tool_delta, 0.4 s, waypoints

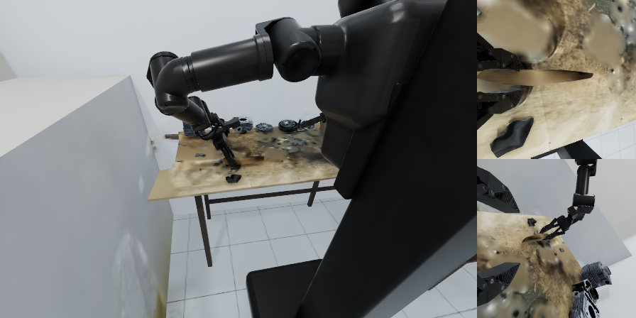R 331 369 864, -93 33 -17, 3 53 85, 84. L -27 524 763, 44 90 3, 6 0 -100, 30. Camera 555, 0 55 83, 100 0 0

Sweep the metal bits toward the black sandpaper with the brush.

R500500500500500500501 L497524498500499498490
